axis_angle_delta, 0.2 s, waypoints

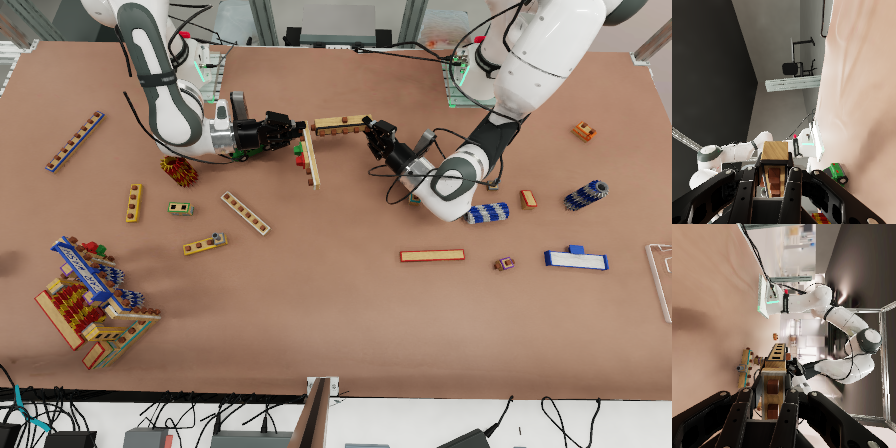R 329 -74 216, -21 97 -12, -3 12 99, 31. L 295 101 194, -74 -67 5, 3 -11 -99, 32. Camera 839 24 935, -32 0 -95, -1 100 0

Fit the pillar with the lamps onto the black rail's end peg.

right position: -0.5 0.2 -0.2; rotation: -0.77 -0.01 0.64 0.8; gripper: 0.0
left position: 0.0 0.0 0.0; rotation: 0.02 -0.99 -0.16 0.9; gripper: 0.0
